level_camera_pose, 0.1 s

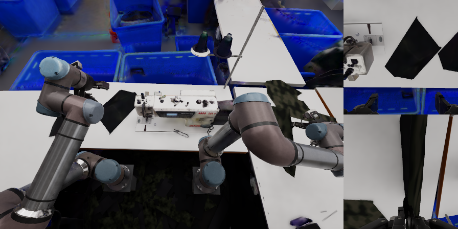R 758 824 436, -3 81 58, -98 -13 14, 8. L -374 626 538, 3 87 49, -100 1 3, 88. Camera 1065, 1 86 52, 100 -1 0
R689706359497581558402487514008 L407656384503587549400501503088

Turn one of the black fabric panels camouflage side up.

R691707359498582558402487515000
